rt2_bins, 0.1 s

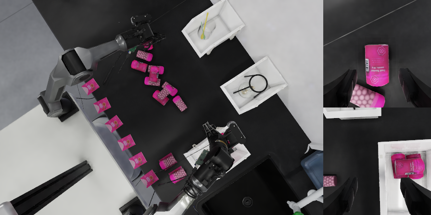R 484 -194 147, 34 8 -94, 2 -100 -7, 60. L 495 315 45, 15 23 -96, 90 -44 3, 58. Camera 336 -26 935, 4 6 -100, 82 -57 0

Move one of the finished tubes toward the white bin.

0 128 128 128 128 128 128 100 128 128 123 128 129 128 105
